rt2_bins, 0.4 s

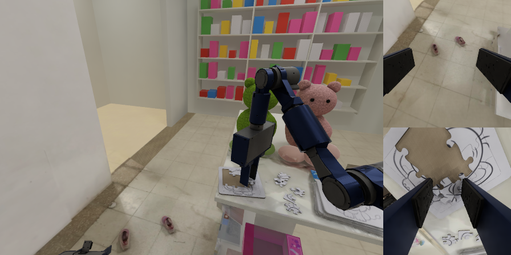R 566 -177 26, -1 0 -100, 69 -72 -1, 36. L 579 379 -350, 75 -1 -66, -1 -100 0, 86. Base. Camera 107 2 404, 91 0 -41, 0 -100 0

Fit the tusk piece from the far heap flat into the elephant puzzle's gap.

0 128 133 128 128 127 128 159 128 128 128 128 128 128 0 128 128 128
